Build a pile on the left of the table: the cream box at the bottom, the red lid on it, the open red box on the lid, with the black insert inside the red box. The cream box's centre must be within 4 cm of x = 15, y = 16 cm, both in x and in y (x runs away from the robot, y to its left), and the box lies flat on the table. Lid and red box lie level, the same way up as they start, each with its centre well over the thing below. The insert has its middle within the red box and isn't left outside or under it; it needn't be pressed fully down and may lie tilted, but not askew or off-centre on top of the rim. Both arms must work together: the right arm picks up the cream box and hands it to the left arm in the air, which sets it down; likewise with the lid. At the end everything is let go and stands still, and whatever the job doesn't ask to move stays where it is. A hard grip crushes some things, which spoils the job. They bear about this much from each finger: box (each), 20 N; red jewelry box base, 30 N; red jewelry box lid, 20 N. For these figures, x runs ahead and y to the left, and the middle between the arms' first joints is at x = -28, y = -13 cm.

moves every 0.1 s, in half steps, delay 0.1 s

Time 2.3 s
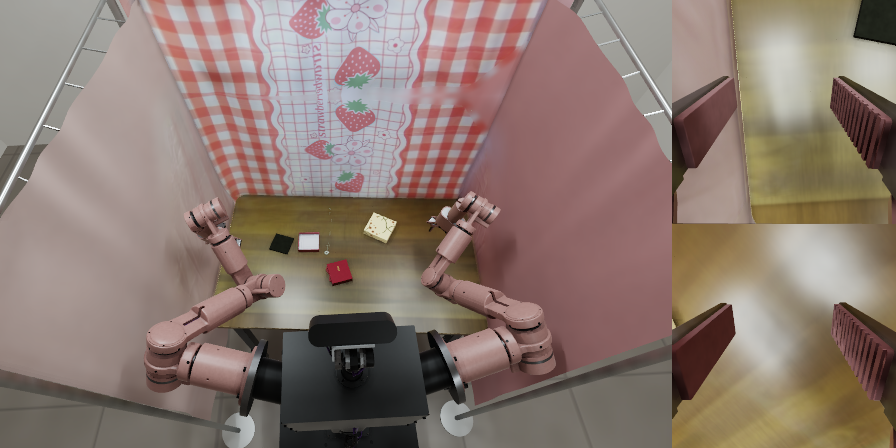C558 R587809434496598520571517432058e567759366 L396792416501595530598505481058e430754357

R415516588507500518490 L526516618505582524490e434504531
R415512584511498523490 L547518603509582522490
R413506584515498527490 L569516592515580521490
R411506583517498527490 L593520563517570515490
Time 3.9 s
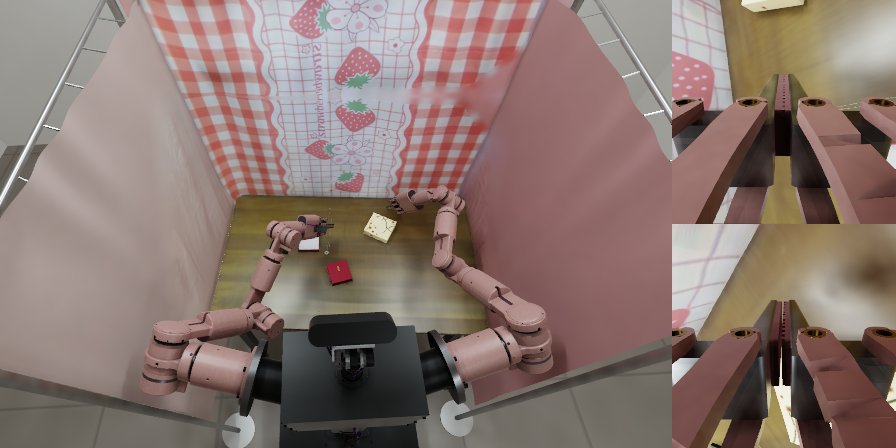C558 R546821474460583540559556442001e575751376 L490806442552570548480565427000e429772344

R504502500 L599518489516530499500
L570512494512520499500
R498500500500500500505 L544508498508514498500e479496521
L518504501504506500500e477498519
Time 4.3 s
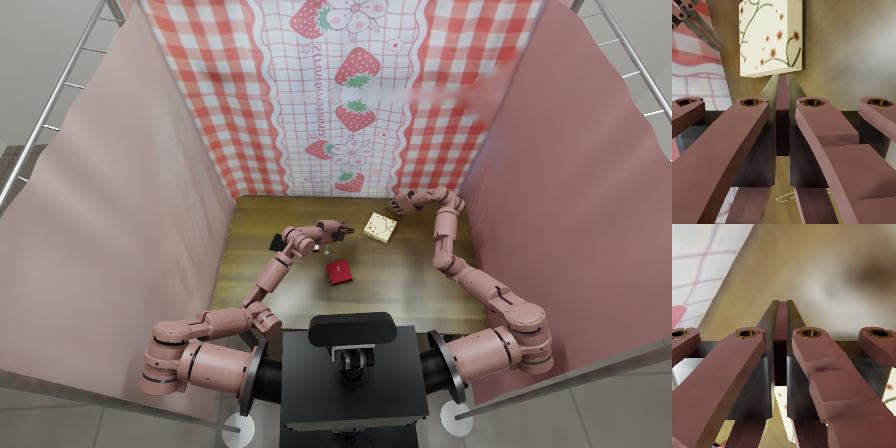C558 R546822473460583539559556442000e576752375 L509811439563565544467573440000e428772346

L494502506
L494502506
L494502504
L494500506
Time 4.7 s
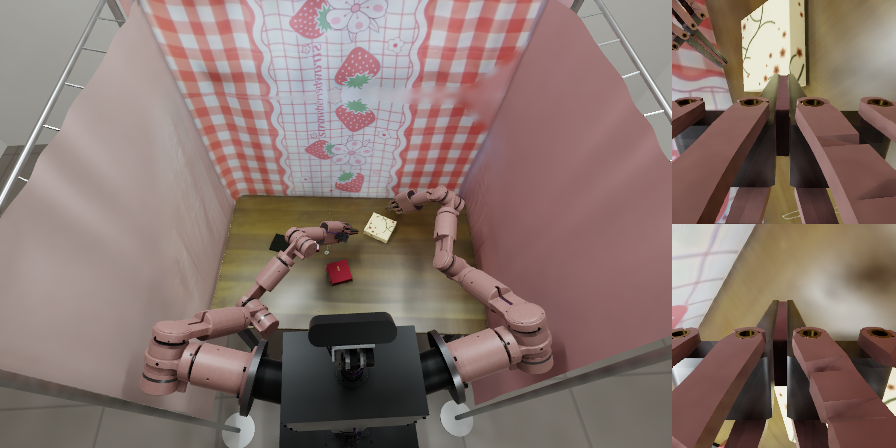C558 R546822474460583539559556442000e576752375 L511811439564564543466573441000e426771348

L494500506
L496500502
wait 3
R500514496
R498528494
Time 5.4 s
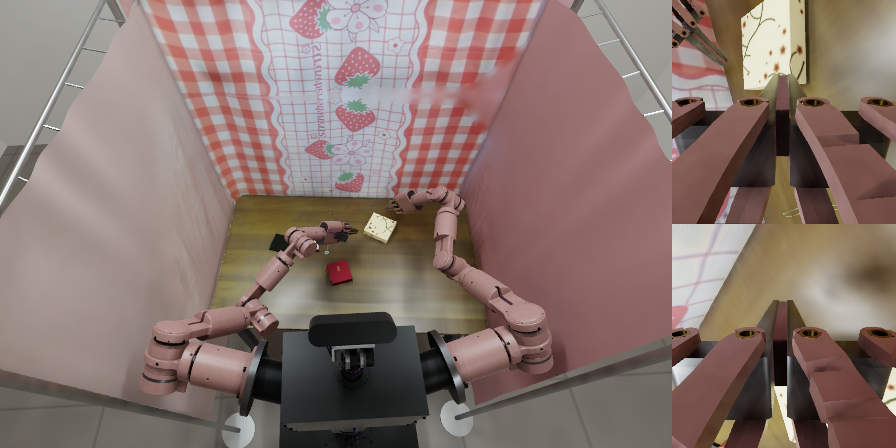C558 R546822474460583540559556442000e576752375 L511811439563564543466573441000e425771348

R493530488
R491528483 Le479500513
R483518473 Le475500515
R478508463
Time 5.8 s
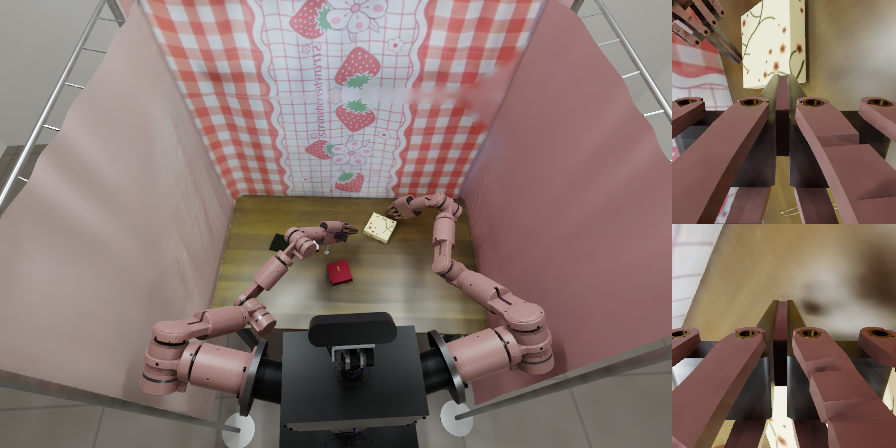C558 R545828471460583540559556442000e575756372 L510811439563564544466573441000e424771349

R472504458
R470502456
R468500454
R468502454 Le479498513
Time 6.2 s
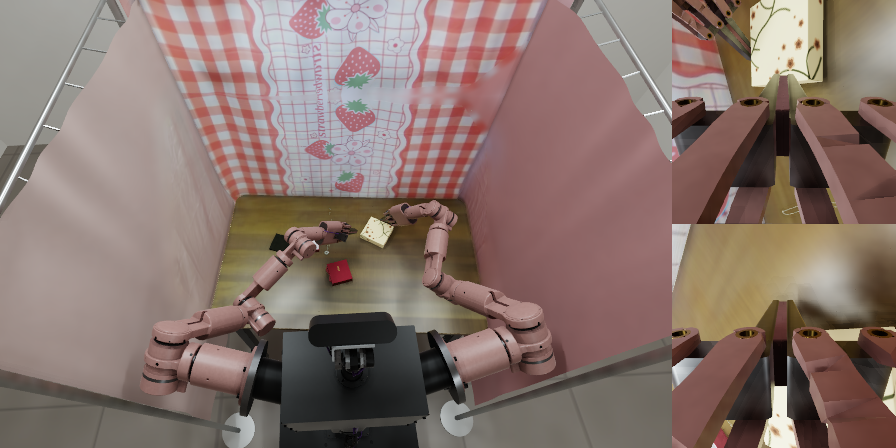C558 R540828462460583540559556442000e567761364 L510811440563564544466573441000e423771350

R472502460 Le477498515
R478502469
R495486488
R508470502
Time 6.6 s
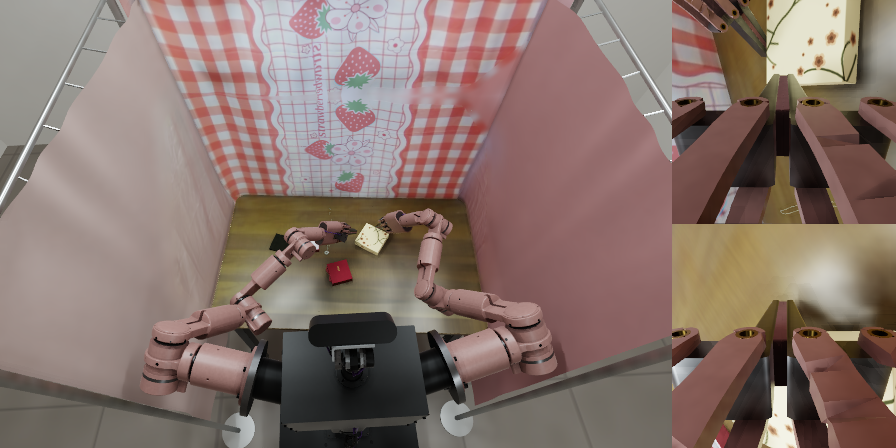C558 R535828454460583539559556442000e562764357 L510812439563565544466573441000e421771351

R522444505504498504514
R532422504506494506508
R524458465517480523535 L506510504502500496500
R512498425530466542529e549592443 L512520509506498494500e488508497
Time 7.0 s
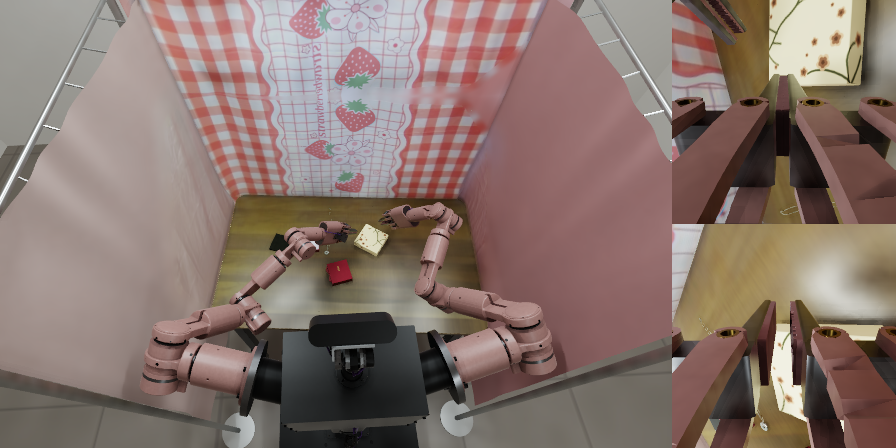C558 R538816453453578541559562448013e563765357 L511811440563564544467574442000e420771351

R517530415526470539540e563594437 L519534513508498492500e494512492
R508538418522472535530 L525548515511498489500
R507532440515480525529 L519540511509496490500
R506522462509488515516 L514532507506498494500
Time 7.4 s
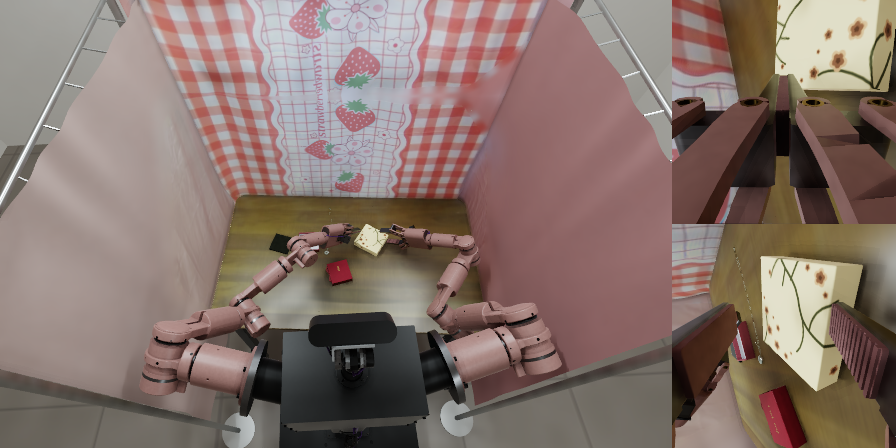C558 R539820436424552539546585476062e574780347 L514818444566555550473580447000e420773349

R501510482506494508507e527518487 L508516502
R502504496e516510493 L500504498
hold
hold
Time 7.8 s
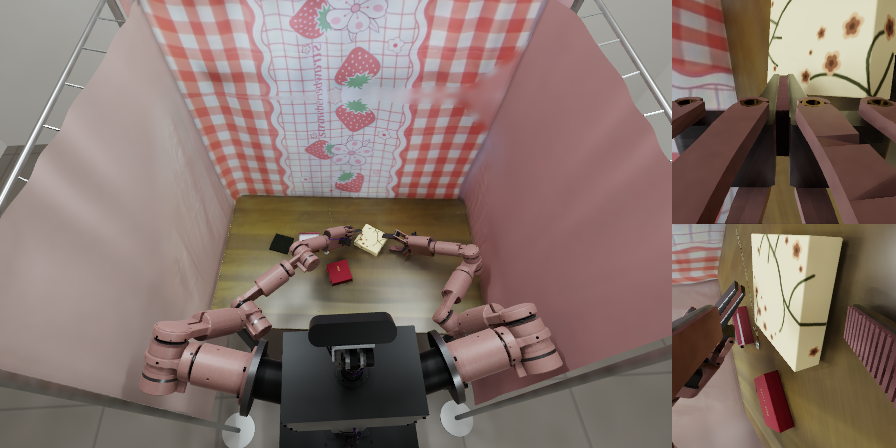C558 R540822433420547538542589480073e578784344 L516821445567553552475582449000e421774348

hold
L500504502
L502504502
L502504502
L500502504
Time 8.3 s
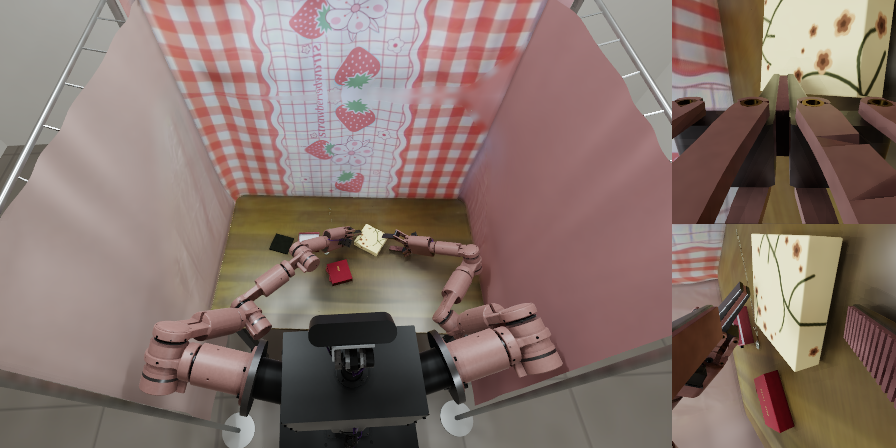C558 R540822433420547538542589480073e578784344 L516822444567553551475582448000e421774348

L500502504
L502502502
L502502502
L502504504e491494514
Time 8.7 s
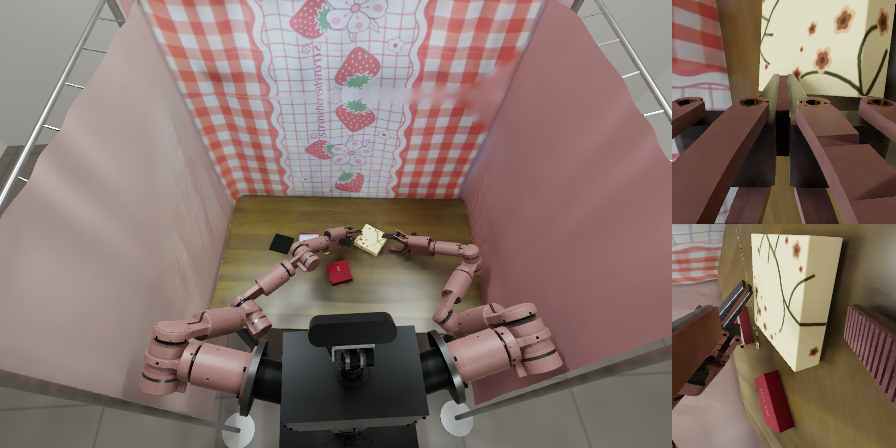C558 R540822433420547538542589480073e578784344 L516823445567553551475582448000e421773349

L502504504e489492513
L500502504
L500502502
L500504500
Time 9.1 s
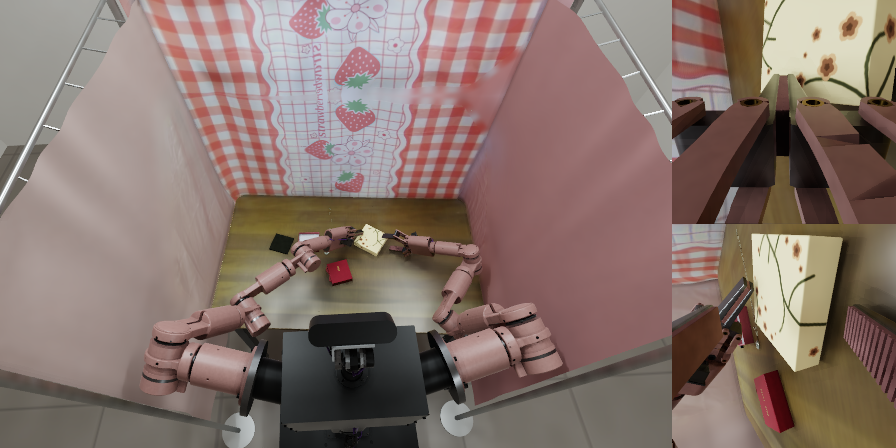C558 R540822433420547538542589480073e578784344 L517823445568553551475582448000e421772351

L500504500
hold
L500504500
L500504500
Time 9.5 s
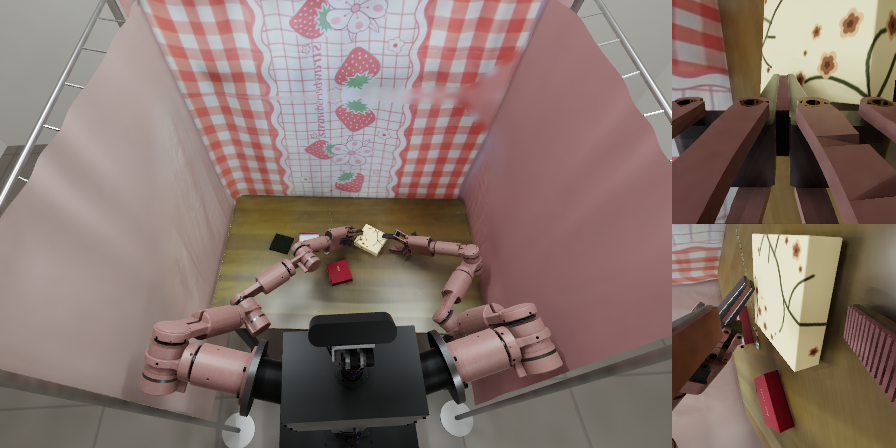C558 R540822433420547538542589480073e578784344 L517823446568553552476582448000e421772351

L500504500
L500506502
L500506500e491496510
L498504500e492498508
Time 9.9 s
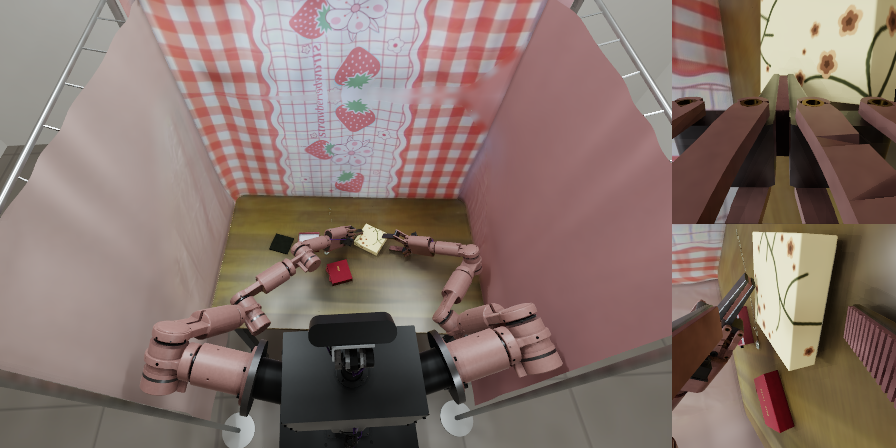C558 R540822433420547538542589480073e578784344 L518824446568552552476582449000e421771351

L498504500
L500500500
hold
hold
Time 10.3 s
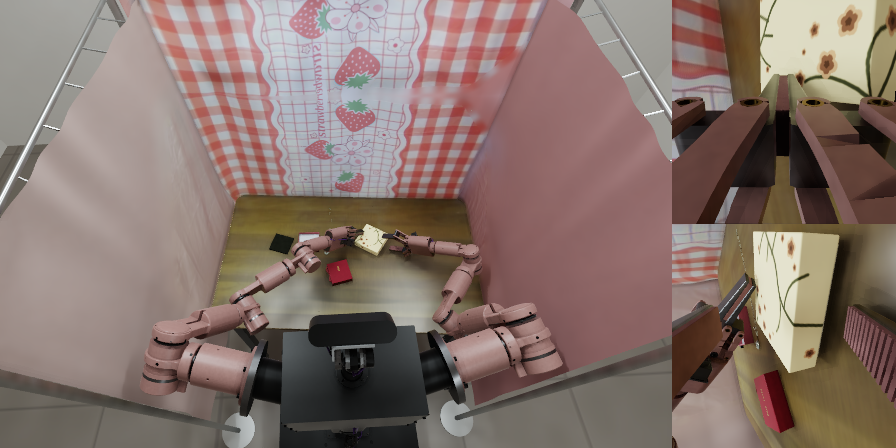C558 R540822433420547538542589480073e578784344 L518824446568552552476582449000e420771352

hold
L500504500
L500506500
L500504500
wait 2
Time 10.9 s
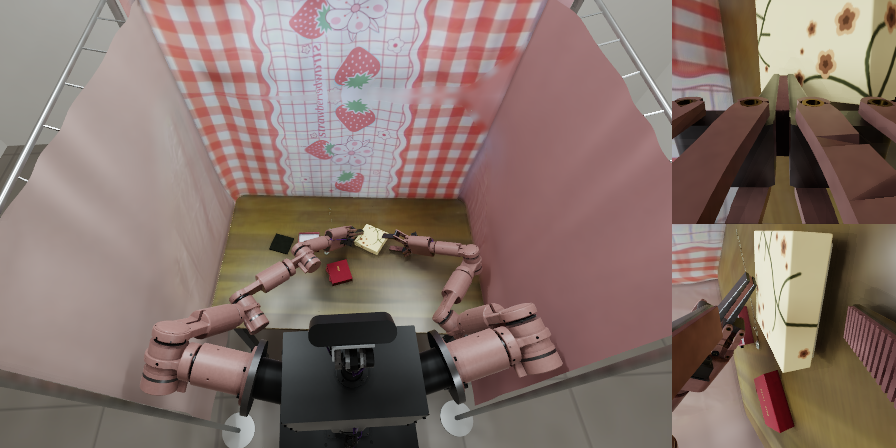C558 R540822433420547538542589480073e578784344 L518824446568552552476583449000e420770352

hold
L498502500
hold
L492504504
L488504507
L485502509
L486504507
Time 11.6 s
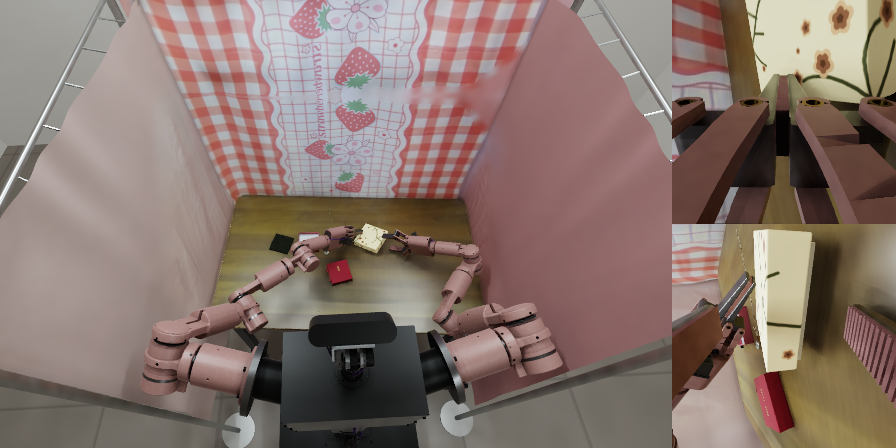C558 R540822433420547538542589480073e578784344 L516824447568552552476583449000e419770353

L492504504
hold
hold
hold
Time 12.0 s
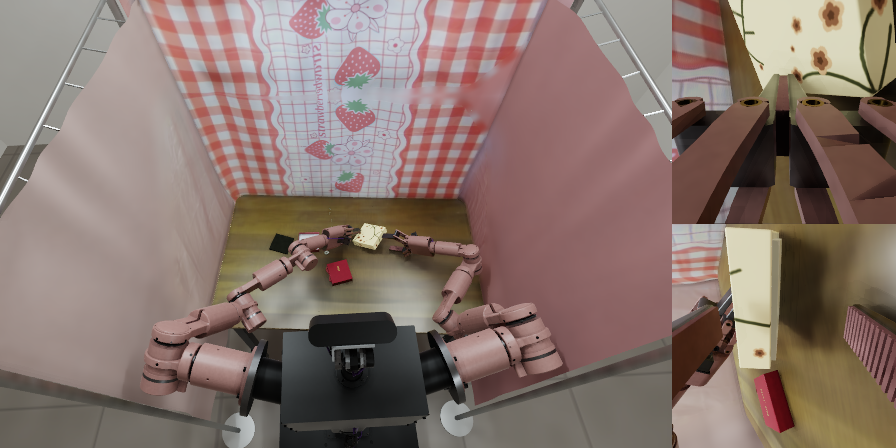C558 R540822433420547538542589480073e578784344 L515825448568552552476583449000e418770354

R490500507
R481498515
R477498517
R473500519
R471500516
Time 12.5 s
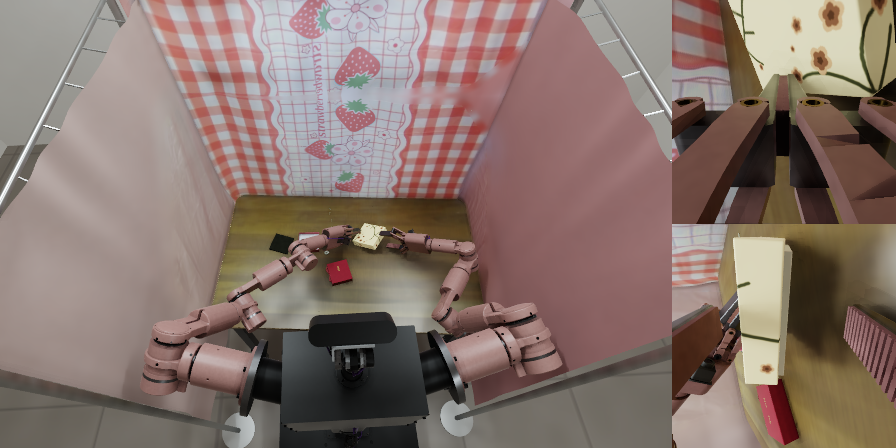C558 R537822436420547538542588480073e577782346 L515825448568552552476583449000e418770354

R469500514e500496504
R469502514e500496504
R471502513
R473500511500498500495
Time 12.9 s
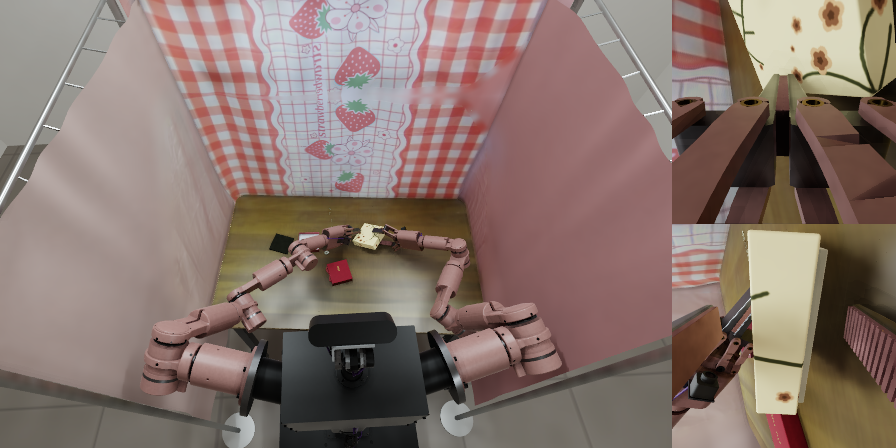C558 R530822440420547538542588480073e576781347 L515825448568552552476583449000e418770354

R473502511500498500495
R496496504498502506490
R518492493493504512490
R514498497496502508490
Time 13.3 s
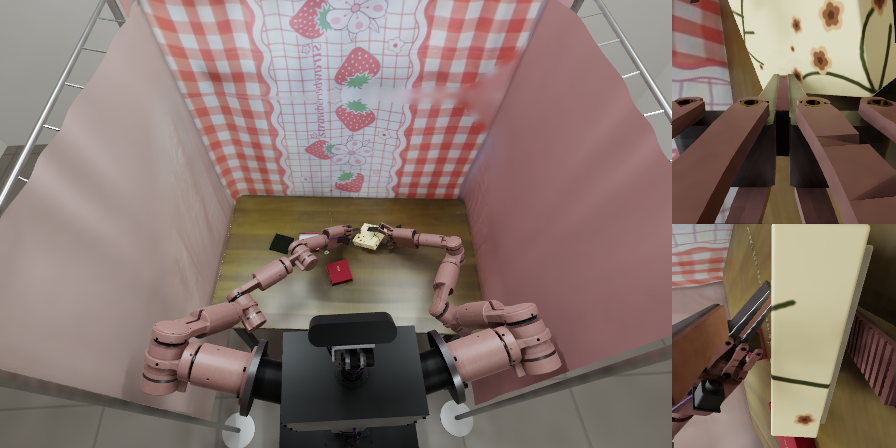C558 R526821441418545537540590479065e575780348 L515825448568552552476583449000e418770354

R504500500500500502490
R500500500500500500490
R500500500500500500490
R500500500500500500490
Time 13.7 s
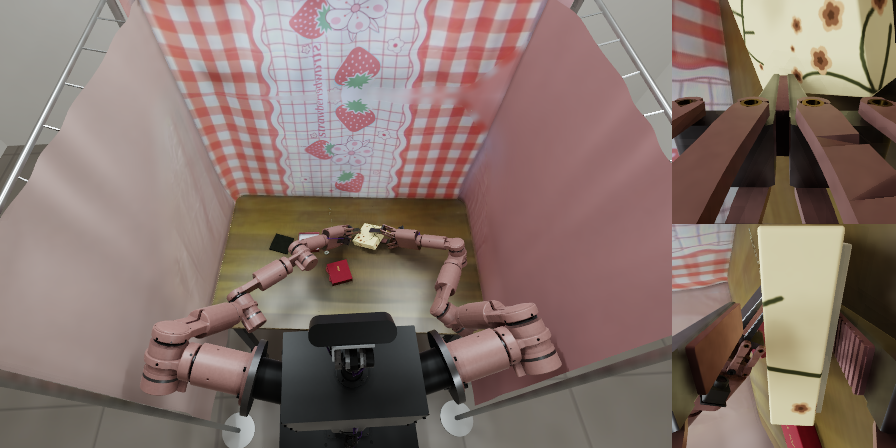C558 R528821440418543537537590478050e576780348 L515825448568552552476583449000e418770354

R500500500500500500490
R500500500500500500490
R500500500500500500490
R500500500500500500490
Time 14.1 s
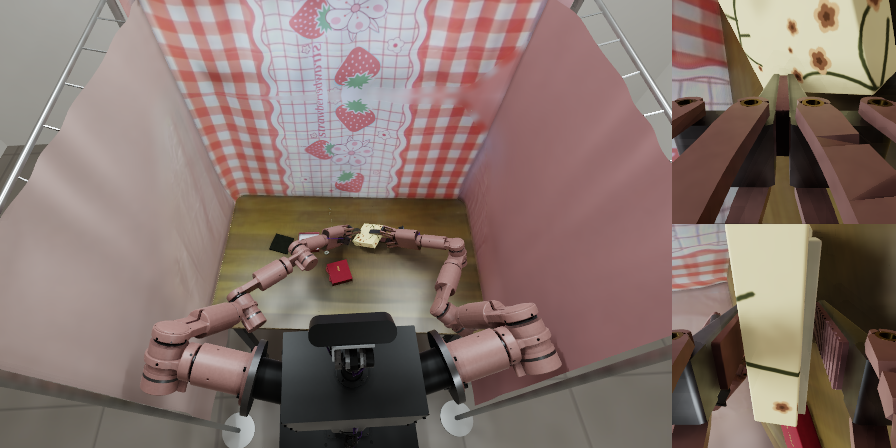C558 R528822440418543537537590478036e576780348 L515825448568552552476583449000e418770354

R500500500500500500490
R500500500500500500490
R500500500500500500491
R500500500500500500495
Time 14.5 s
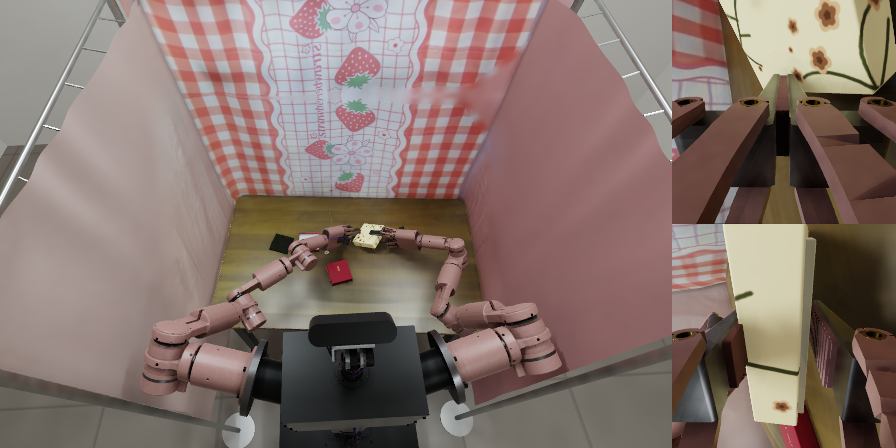C558 R528822440418544537537590477031e576780348 L515825448568552552476583449000e418770354

R500500500500500500495
R500500500500500500495
R500500500500500500505
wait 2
L488484501500500500507
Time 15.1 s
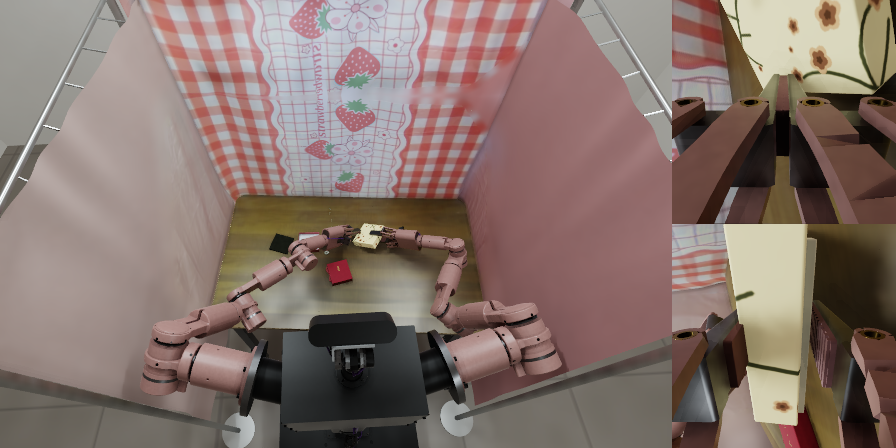C558 R528822440418544537538590477031e576780348 L515825448568552552476583449000e418770354

L476468501500500500507
R500482500 L462434496494494498521
R500464500500500500505 L452408489488490497519
R487446515477512515500 L465396482482482493537
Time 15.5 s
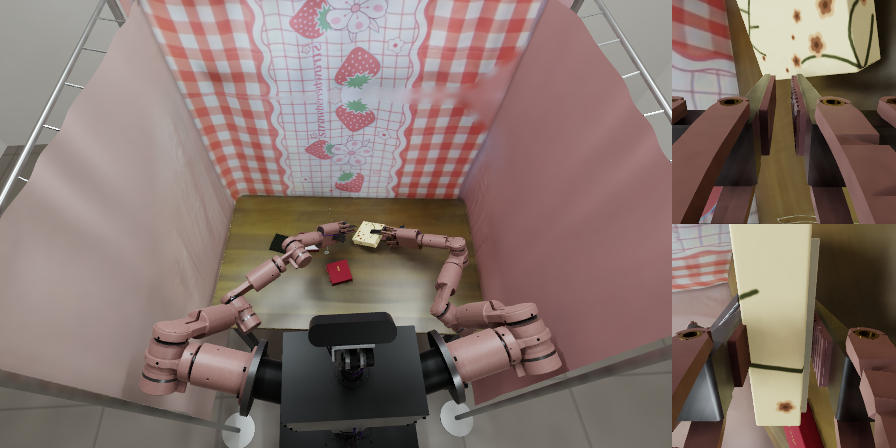C558 R528819440418543537538590478028e575780349 L508815446567554551477580445015e413773353

R476434529456524532500 L479388477476476491528
R468442534450530539500 L489418481482482493527
R466456536444532543500 L497444488490488495513e526492499
R475470527458522532500e498492508 L498472494496494498507
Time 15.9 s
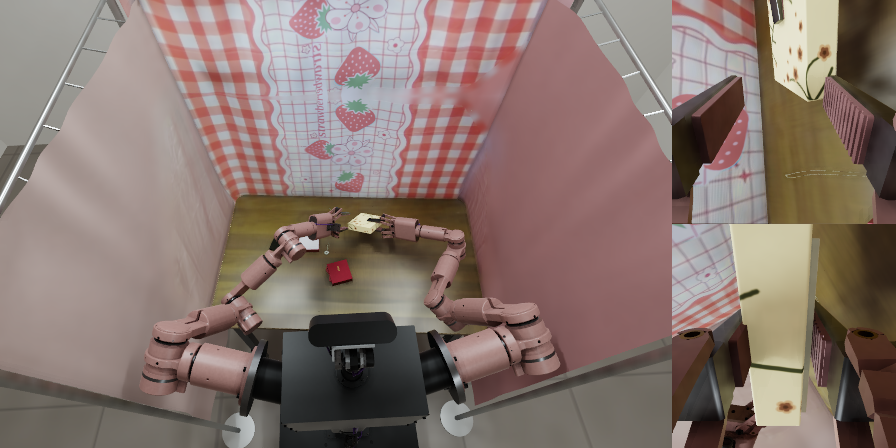C558 R523807446415536540508582443028e570774353 L502797443561559552489572431054e413773352

R483480517475514521500e508508496 L502490500
R492496506487506509500
hold
hold
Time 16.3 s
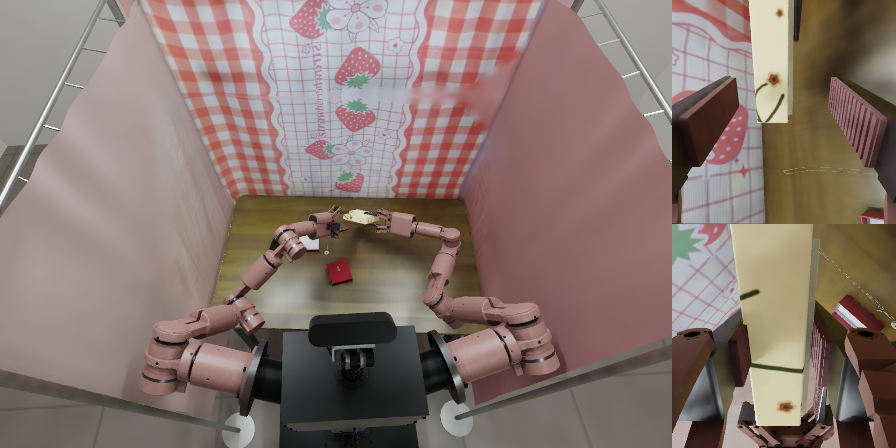C558 R520803450415531542491571430028e570773354 L502795442561560552491571430057e415773352

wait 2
L510504507
L519510511500500502500
L533516518498498504495
Re512512495 L543520524498498504495
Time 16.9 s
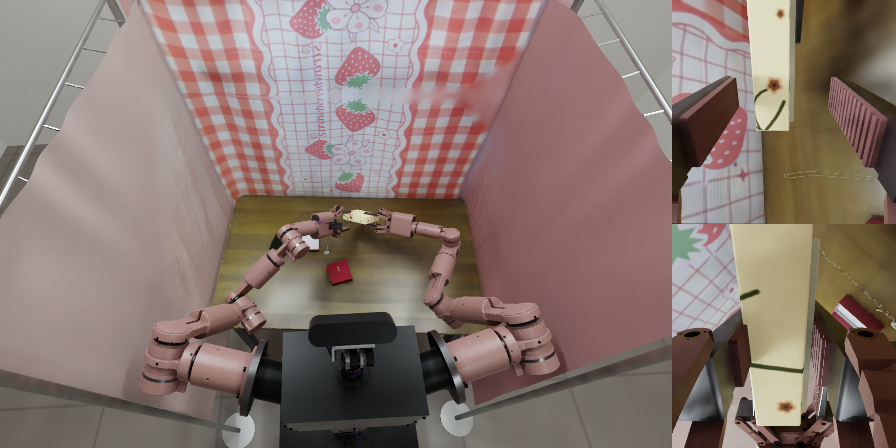C558 R520803450415531542491571430028e570773354 L505797444560561552490570430057e417771353

Re514514493 L535512520500498504490
L523508515500498504490
L514504507500500502490
L504500500500500500490
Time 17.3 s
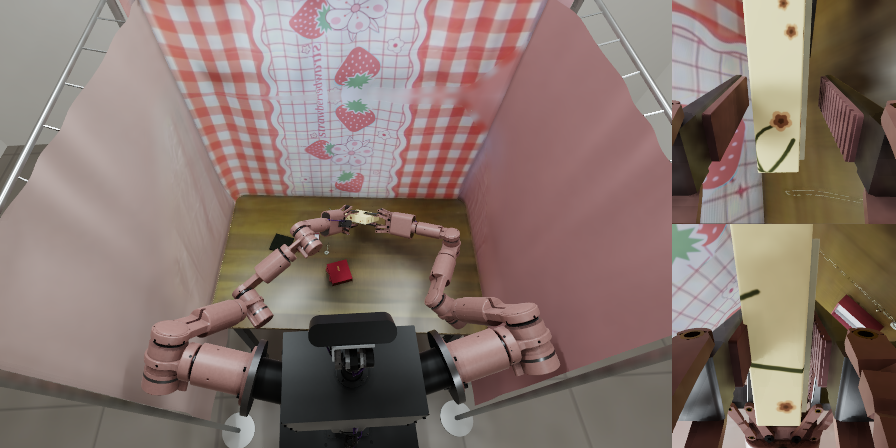C558 R520803450415531542492571430028e571774353 L511800448557563553489569429044e423766355

L500500500500500500490e492500506
L500500500500500500490e492500506
L500500502502500500490
L500500500500500500491
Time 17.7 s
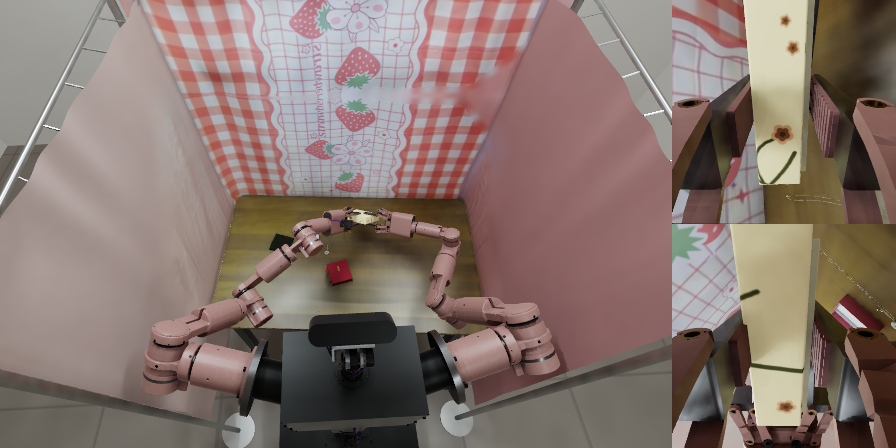C558 R520803450414531542491571430027e571775353 L513800447558562553490570429030e423765356

L500500500500500500495
hold
hold
hold
R502500500500500500527 L500500500500500500506
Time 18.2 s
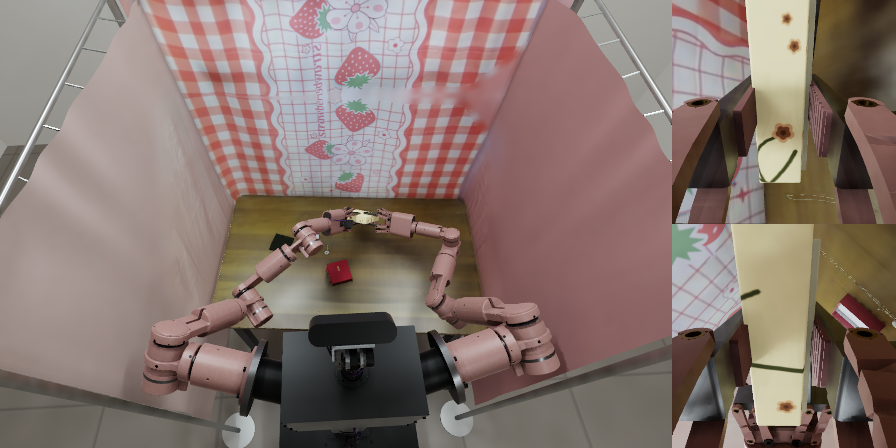C558 R520803450414531542491570430027e572775353 L513800447558562553490570429027e423765356

R504498498500500500527
R518492493500500500518
R531488486
R542488458508490496500 L485502489504498500500
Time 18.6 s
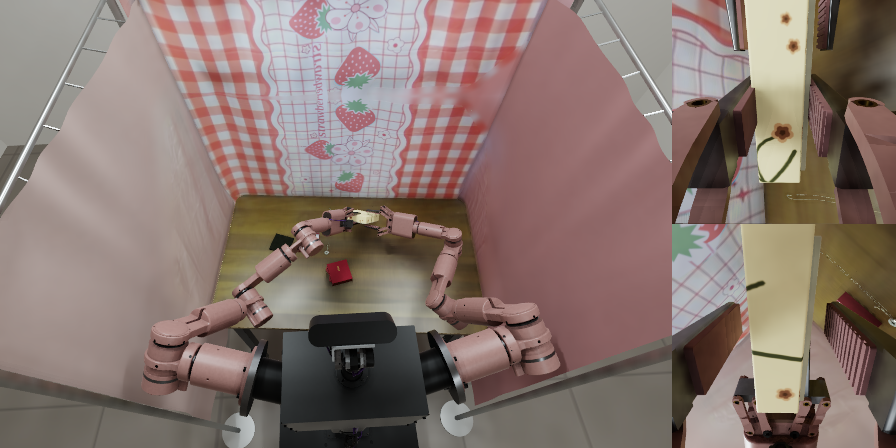C558 R522802448414531541492571430052e573776353 L513800447558562553490570429027e422766355

R550486435516480493500 L469502480506494502500e469538482
R502506420531460488505 L440510461512490505500e456564456
R449526405543440482505e542514504 L417510448518488505500
R435530402545436480508 L403522435518484505500
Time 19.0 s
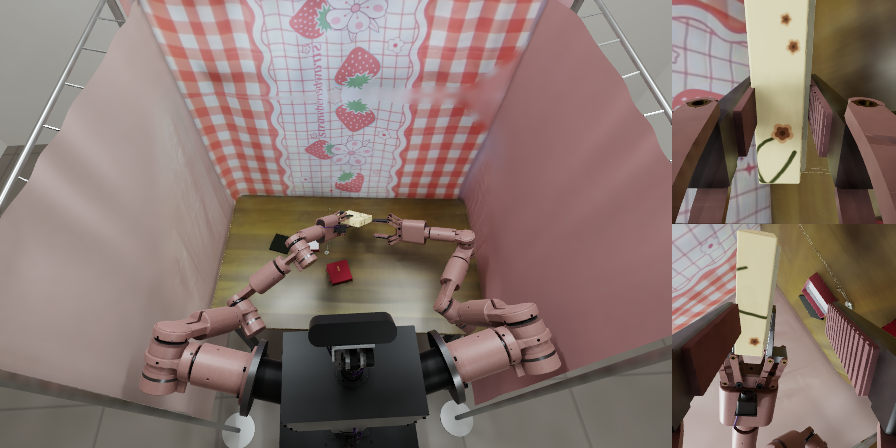C558 R525801433408531526513583446055e579780352 L503798442554558562493576435027e416775348

R435532404547436480505 L398520430520482507500
R437530411543440482507 L396522430518480507500
R442526419539444484500 L396522430516478507500
R459518444527460489500 L393526432510476509500
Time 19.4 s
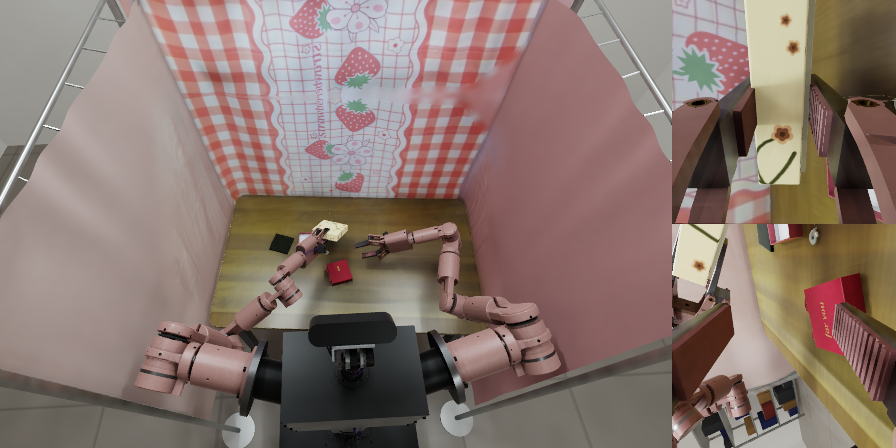C558 R510808412409541493541591492063e583779354 L480801429540549577498585447027e406791325

R474510465516476493500 L393530434506474508500
R487504483508488496500 L391532438501470510500
R498500498 L391534440497466510500
L393534444495462510500
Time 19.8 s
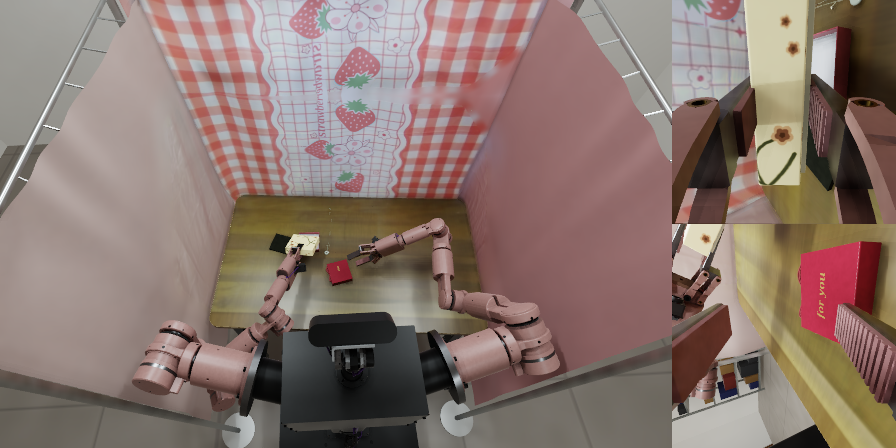C558 R505810405413547483546588509064e582777356 L456807415518548586502587451027e401796302

L391538446491462512500
L398534451491464510500
L406530453492466508500e521490453
L442528469494478506500
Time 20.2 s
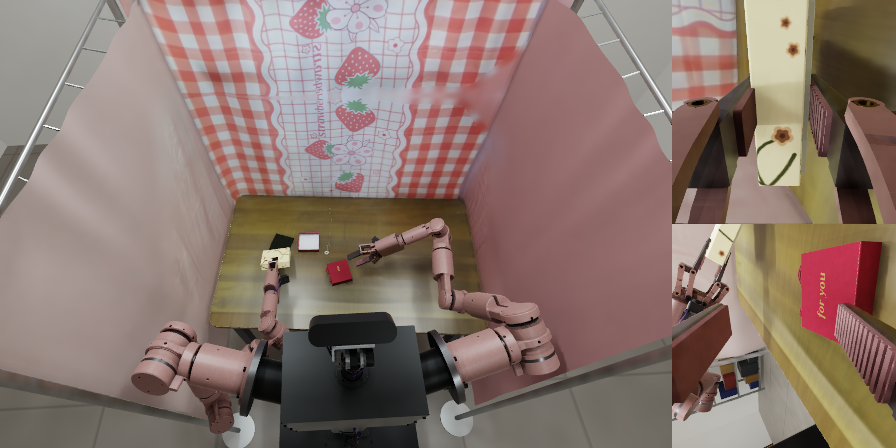C558 R505810405413547483546588509064e582777356 L432813405490552585510585449027e404795288

L475526487496490504500
L480524491498494502500
L480522491500492502500
L490512493
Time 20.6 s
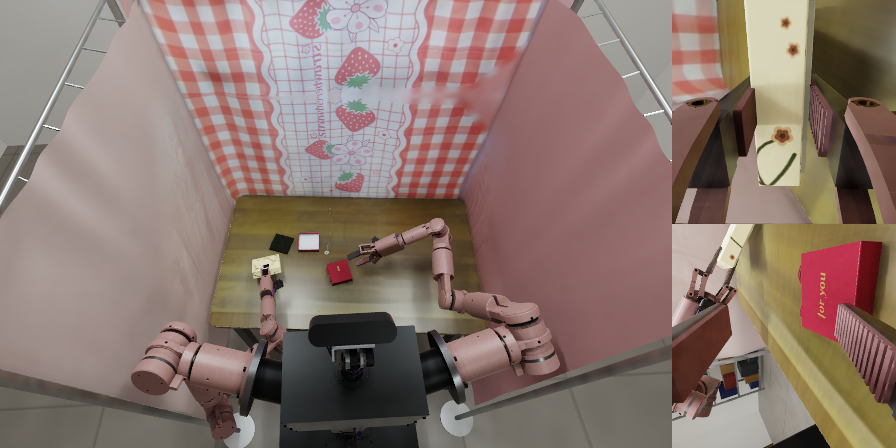C558 R505810405413547483546588509064e582777356 L426818401481554582513584447027e405794284

L498502498
L500500500e492502506
hold
hold
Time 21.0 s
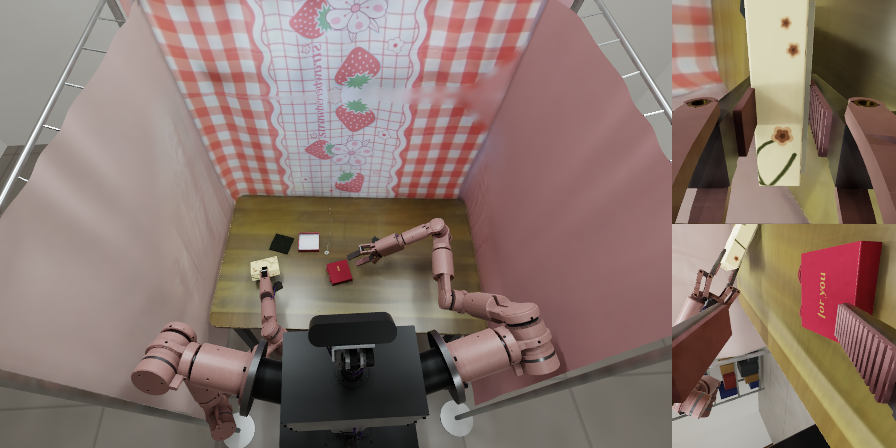C558 R505810405413547483546588509064e582777356 L424820400478554581514584447027e405794284

hold
hold
L500502500500500500514
L500502502500500500512
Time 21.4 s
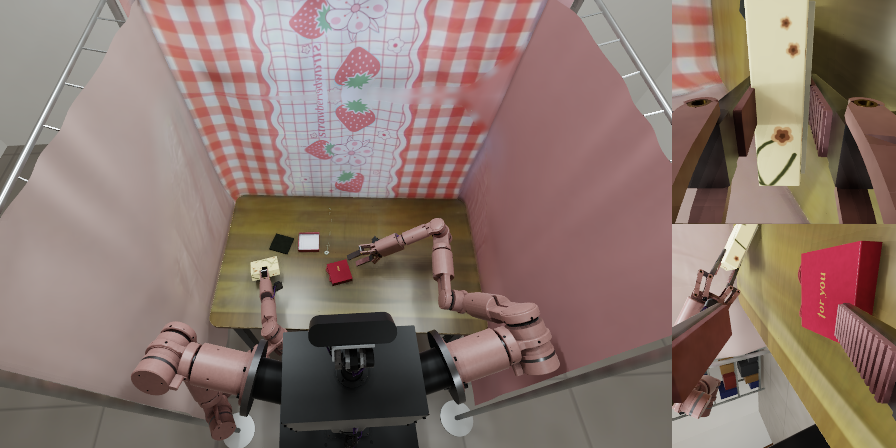C558 R505810405413547483546588509064e582777356 L424820400478555581514584447029e404794284

L500510500500500500517
L500518498500500500510
L498520498500500500512
L498518498500500500507
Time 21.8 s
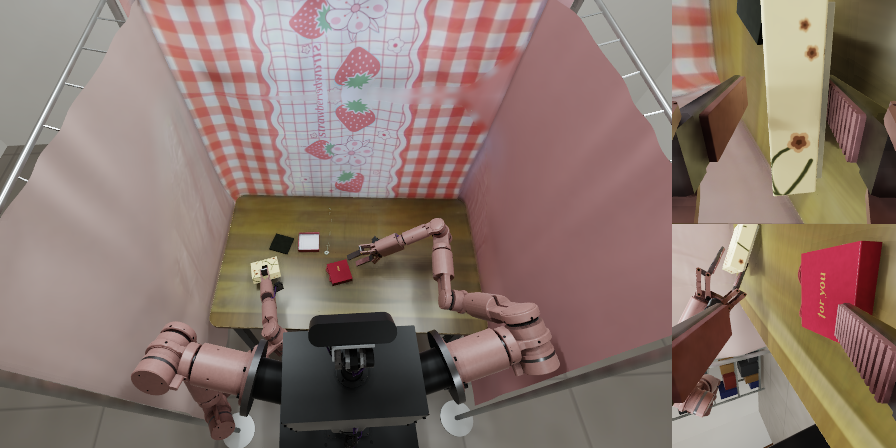C558 R505810405413547483546588509064e582777356 L425822400479554581514584448048e404795284

L500516494
L503512490
L505508482
L507504476
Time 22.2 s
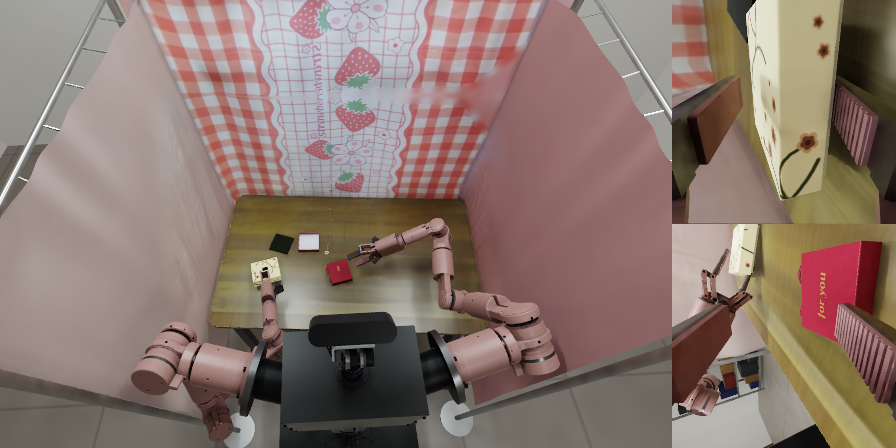C558 R505810405413547483546588509064e582777356 L425825399478554581514584448053e402794282

L508504470
L508502468
L505502474
L505504480
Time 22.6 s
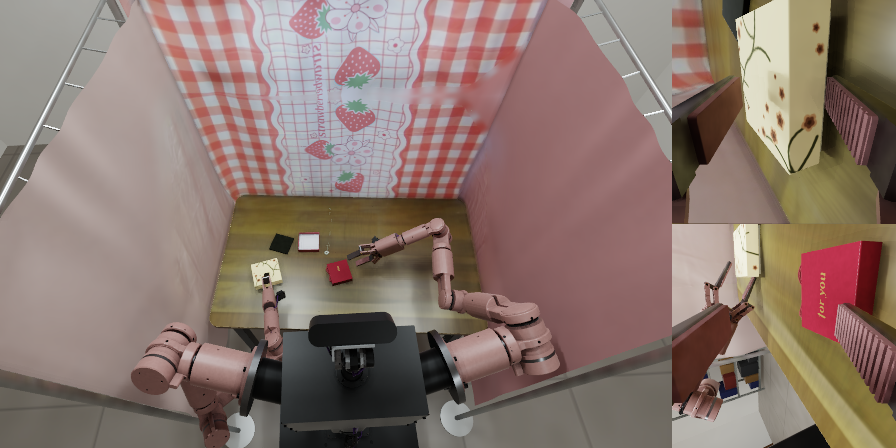C558 R505810405413547483546588509064e582777356 L427825393479554582514584448053e402793278

L503504490
hold
hold
hold
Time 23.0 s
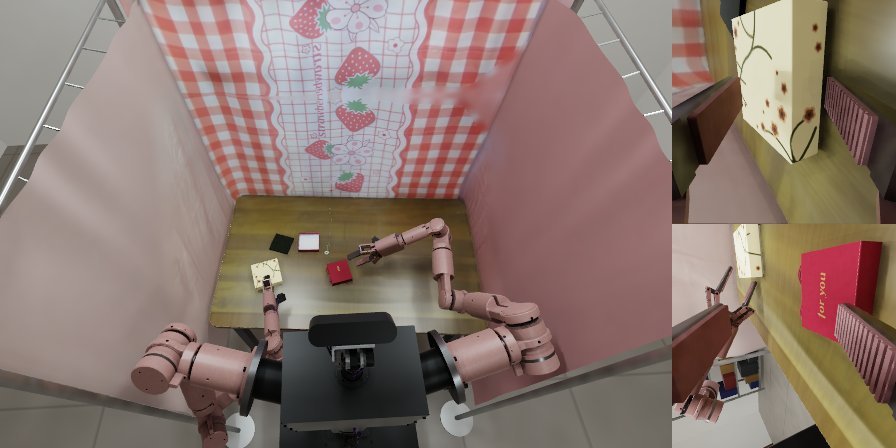C558 R505810405413547483546588509064e582777356 L427825391479554582514584448053e402793277

R502514500 L500482498492506498500
R502530500 L502462498484510497500
R504534500 L524440507478524495495
R506532500 L543422516474540493495
R504518500 L578462540496548494490
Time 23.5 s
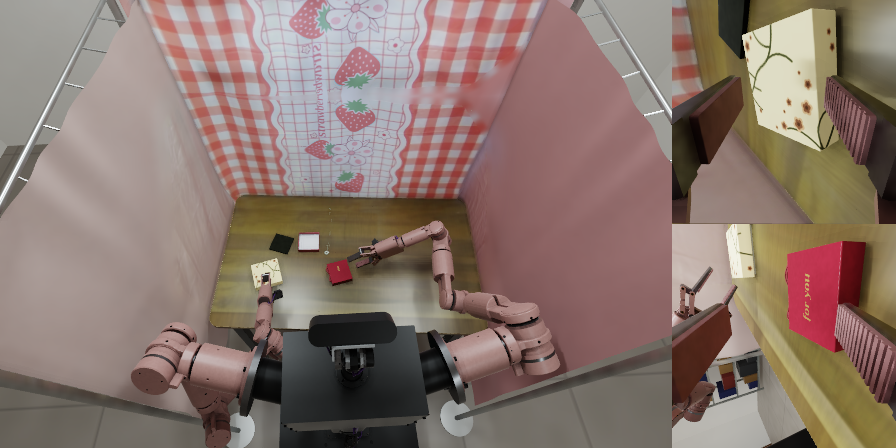C558 R506816406413546483545589509064e583778356 L429817391491566575504575434051e405794281

L611508560518552493490
L614524542514556497490
L619516528506558496490
L622498510496558494490
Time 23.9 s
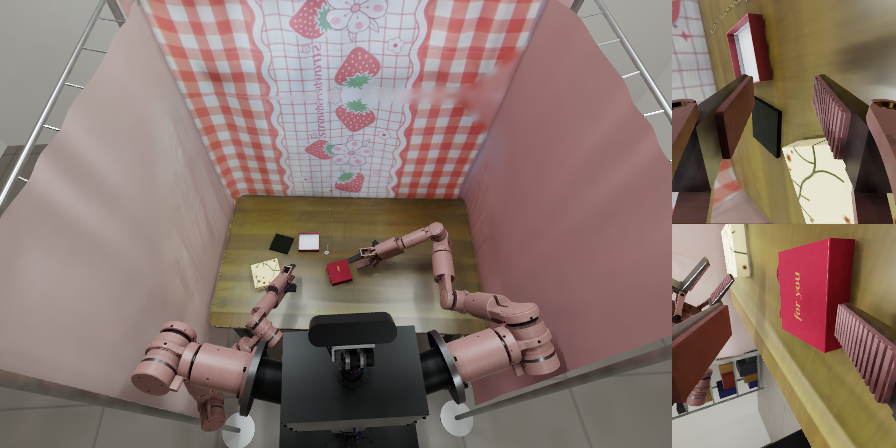C558 R506817405413546483546589509064e583778356 L454817400527561574483579441036e397796294

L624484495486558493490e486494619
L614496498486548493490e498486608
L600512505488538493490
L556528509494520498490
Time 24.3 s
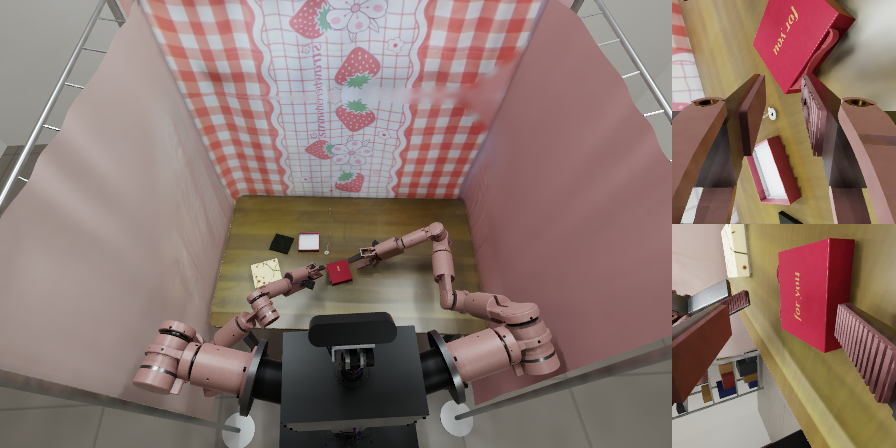C558 R506817405413546483546589509064e583778356 L481817399556565551463575445021e393795315

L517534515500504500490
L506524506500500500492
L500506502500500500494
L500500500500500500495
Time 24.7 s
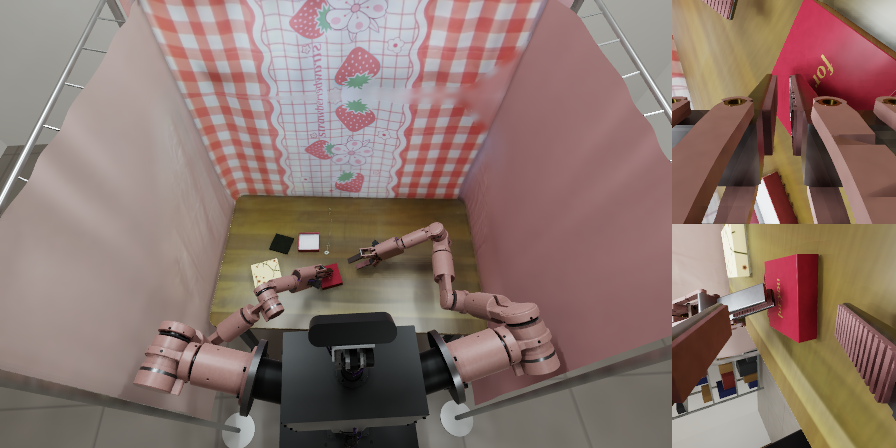C558 R506817405413546483546589509064e583778356 L486823400559565547461575447006e392794320

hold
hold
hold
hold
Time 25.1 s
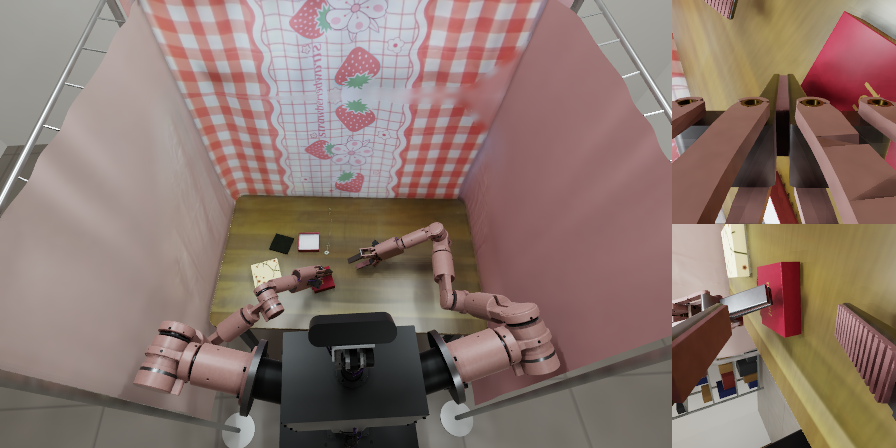C558 R506817405413546483546589509064e583778356 L486822401559565547461575447000e392794320

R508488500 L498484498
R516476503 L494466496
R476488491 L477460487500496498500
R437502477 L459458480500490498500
